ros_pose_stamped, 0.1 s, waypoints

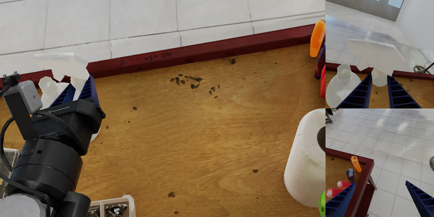R 432 -220 145, 78 12 -62, 15 -99 -1, 103. L 480 328 208, 92 -31 -24, -24 -93 29, 31. Camera 67 190 796, 48 3 -88, -25 -95 -17
right_pose: {position: {x: 0.4325, y: -0.2200, z: 0.1450}, orientation: {x: -0.897, y: -0.064, z: -0.436, w: 0.035}}
right_gripper: {position: 0.1034}
left_pose: {position: {x: 0.4802, y: 0.3276, z: 0.2083}, orientation: {x: 0.788, y: -0.009, z: 0.584, w: 0.193}}
left_gripper: {position: 0.0308}

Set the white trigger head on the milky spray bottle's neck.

left_pose: {position: {x: 0.4905, y: 0.3481, z: 0.2164}, orientation: {x: 0.768, y: -0.034, z: 0.612, w: 0.186}}
left_gripper: {position: 0.0000}
